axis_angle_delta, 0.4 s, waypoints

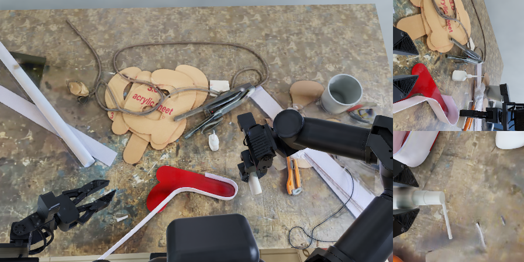R 319 -162 45, -15 -4 -99, 24 -97 0, 32. L 259 272 176, 54 -70 -47, -79 -61 0, 29. Camera 66 7 1168, 35 1 -94, -1 -100 -1

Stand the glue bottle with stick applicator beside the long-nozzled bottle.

right position: 4.6 2.3 3.5; rotation: 0.49 -0.81 0.32 26.5; gripper: 0.0
left position: 0.0 0.0 0.0; rotation: 0.80 -0.58 0.14 0.1; gripper: 3.0
